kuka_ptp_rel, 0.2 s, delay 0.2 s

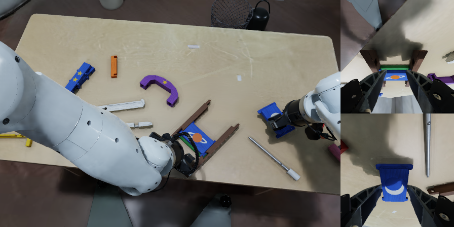R joints -4 -41 -27 -60 -113 -38 -34, 532 -337 50, 20 16 -97, -61 79 1, 54. L joints -18 -92 56 -107 35 13 -28, 389 -66 45, 43 -30 -85, 58 82 0, 43. Camera 181 -62 745, 41 7 -91, 17 -99 0

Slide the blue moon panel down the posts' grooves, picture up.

R: PTP_REL {A1 -0.58, A2 -7.84, A3 -0.63, A4 5.56, A5 -1.98, A6 1.74, A7 -3.68}
R: GRIP(13.1)
L: PTP_REL {A1 -0.15, A2 0.09, A3 -0.03, A4 -0.19, A5 0.01, A6 -0.02, A7 -0.04}
L: GRIP(44.6)
